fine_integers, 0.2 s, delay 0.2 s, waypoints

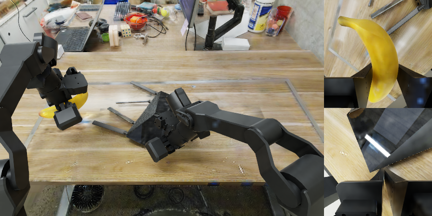R 402 26 21, 17 44 -88, 63 -74 -25, 0. L 463 317 151, 30 4 -95, -83 -49 -28, 35. Camera 9 29 622, 69 0 -72, -1 -100 -1
40176,2587,2092,-25852,-8738,-4350,0,46307,31681,15131,-25410,14706,-3563,3477

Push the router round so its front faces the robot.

42262,11660,2144,-27520,-9533,-6630,0,49653,34121,17545,-22844,16619,-3960,2980
